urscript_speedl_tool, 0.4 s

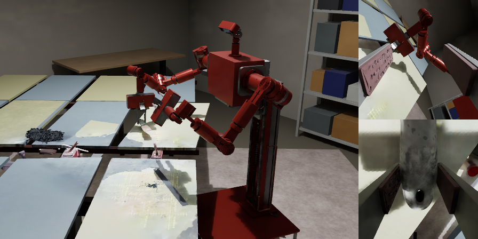R -227 782 2104, -1 100 0, -95 0 -30, 37. L -104 537 1753, -31 1 95, 55 -82 18, 56. Camera 827, 0 34 94, 100 0 0

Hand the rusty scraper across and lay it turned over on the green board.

speedl(in_tool([-0.010, 0.000, 0.044, 0.00, 0.00, 0.01]), a=5) # right
rq_move(255) # right
speedl(in_tool([0.000, 0.000, 0.000, 0.00, 0.00, 0.00]), a=5) # left
rq_move(104) # left
